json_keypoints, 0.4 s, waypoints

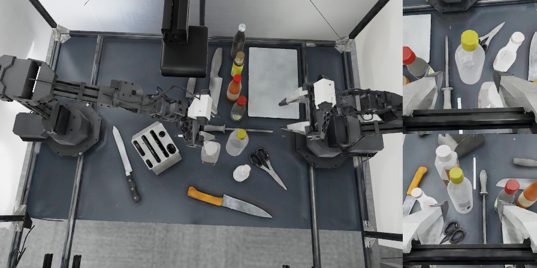R 1 -246 294, -1 81 -58, 100 1 0, 62. L -27 -58 244, -5 -79 -62, -100 7 -1, 62. Camera -267 -27 1037, 26 1 -96, 5 -100 0
{"right": {"points": [1.2, -343.2, 364.1, -40.5, -246.1, 294.0, 41.7, -245.6, 293.9]}, "left": {"points": [-21.0, 36.6, 317.5, -67.7, -55.0, 243.2, 14.3, -60.5, 243.9]}}

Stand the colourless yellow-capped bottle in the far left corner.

{"right": {"points": [1.7, -341.8, 367.4, -40.2, -244.4, 297.8, 42.0, -244.0, 297.5]}, "left": {"points": [-23.5, 21.9, 317.5, -70.3, -72.6, 247.0, 11.7, -77.9, 247.7]}}
